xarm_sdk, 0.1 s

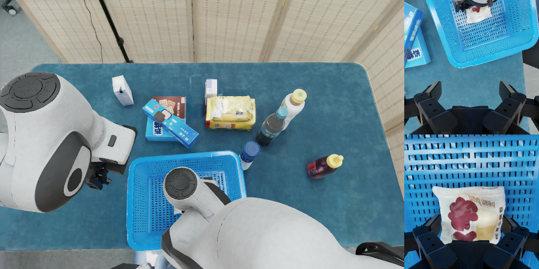R 322 51 16, 0 0 -100, -99 -14 0, 85. L 371 229 267, -2 1 -100, -99 12 2, 85. Camera 239 3 854, 36 3 -93, 9 -100 1
right.set_servo_cartesian([322.2, 51.5, 15.5, 179.8, 0.1, -81.9])
right.set_gripper_position(848)
left.set_servo_cartesian([370.8, 229.0, 266.8, 178.9, 0.6, -97.1])
left.set_gripper_position(850)

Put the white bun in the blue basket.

right.set_servo_cartesian([321.3, 50.4, 17.7, 179.6, 0.1, -81.7])
left.set_servo_cartesian([407.0, 213.4, 244.5, 178.5, 0.0, -101.6])
